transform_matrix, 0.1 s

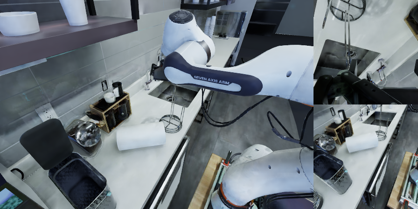R 465 -130 406, 36 -35 -87, 84 53 13, 87. Camera 127 423 757, 45 -65 -61, -82 -57 0
matrix: -0.409 0.840 0.357 0.465 0.775 0.526 -0.351 -0.130 -0.482 0.133 -0.866 0.406; gripper: 0.087

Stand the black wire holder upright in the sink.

matrix: -0.443 0.836 0.324 0.459 0.754 0.543 -0.370 -0.161 -0.485 0.081 -0.871 0.401
